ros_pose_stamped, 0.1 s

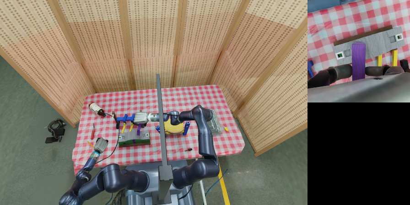R 381 111 220, -22 17 -96, 27 96 11, 19, tips -10 93 116, -27 111 146, -30 76 98, -43 78 82, -58 81 72. L 312 438 60, 28 36 -89, 81 -59 2, 83, tips -1 74 137, 12 142 150, 17 78 90, 32 83 76, 51 85 69. Camera -151 23 1282, 56 -2 -83, -7 -100 -2
right_pose: {position: {x: 0.3812, y: 0.1109, z: 0.2202}, orientation: {x: -0.126, y: -0.982, z: -0.071, w: 0.119}}
right_gripper: {position: 0.0186}
right_thumb: {thumb_x: -0.0097, thumb_y: 0.0935, thumb_z: 0.1155}
right_index: {index_x: -0.0271, index_y: 0.1108, index_z: 0.1461}
right_middle: {middle_x: -0.0297, middle_y: 0.0764, middle_z: 0.0977}
right_ring: {ring_x: -0.0429, ring_y: 0.0783, ring_z: 0.0816}
right_little: {little_x: -0.0584, little_y: 0.0812, little_z: 0.0722}
left_pose: {position: {x: 0.3120, y: 0.4383, z: 0.0604}, orientation: {x: -0.866, y: -0.443, z: -0.213, w: 0.097}}
left_gripper: {position: 0.0834}
left_thumb: {thumb_x: -0.0011, thumb_y: 0.0738, thumb_z: 0.1370}
left_index: {index_x: 0.0122, index_y: 0.1418, index_z: 0.1499}
left_middle: {middle_x: 0.0168, middle_y: 0.0783, middle_z: 0.0904}
left_ring: {ring_x: 0.0318, ring_y: 0.0834, ring_z: 0.0758}
left_little: {little_x: 0.0505, little_y: 0.0855, little_z: 0.0685}

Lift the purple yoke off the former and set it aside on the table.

right_pose: {position: {x: 0.3927, y: 0.0954, z: 0.2214}, orientation: {x: -0.178, y: -0.970, z: -0.086, w: 0.140}}
right_gripper: {position: 0.0000}
right_little: {little_x: -0.0584, little_y: 0.0812, little_z: 0.0720}
left_pose: {position: {x: 0.3237, y: 0.4262, z: 0.0660}, orientation: {x: -0.855, y: -0.477, z: -0.182, w: 0.087}}
left_gripper: {position: 0.0920}
left_thumb: {thumb_x: -0.0011, thumb_y: 0.0728, thumb_z: 0.1376}
left_index: {index_x: 0.0120, index_y: 0.1430, index_z: 0.1498}
